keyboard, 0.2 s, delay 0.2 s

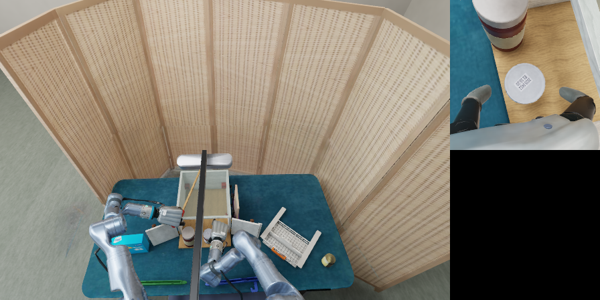R -64 1170 506, -40 90 17, 21 -9 97, 84, tips 8 81 134, 1 152 144, -13 85 74, -31 81 76, -47 82 64. L -226 1049 519, 12 92 38, 96 -1 -28, 21, tips -14 93 111, 2 114 145, 13 71 73, 29 75 69, 47 77 66. Camera 1283, 1 73 69, 100 -1 0

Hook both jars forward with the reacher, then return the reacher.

R> a8 f15 w1 x2 L> z24 thumb 0 -4 7 index -1 8 2
